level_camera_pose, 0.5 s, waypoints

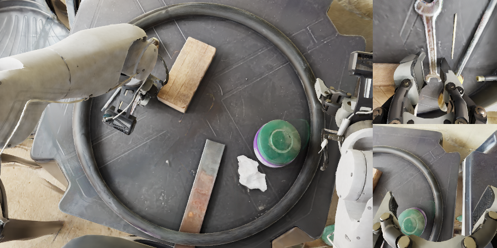R 309 824 252, 12 60 79, 99 0 -15, 121. L -114 1059 307, -1 100 -2, -90 1 44, 20. Camera 1073, 0 98 21, 100 0 0
R577706313512560579599500485121 L472765327499600498410501544020

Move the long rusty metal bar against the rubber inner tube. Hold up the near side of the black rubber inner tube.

R560709301502583556600495505112 L458754314500600498401500516030
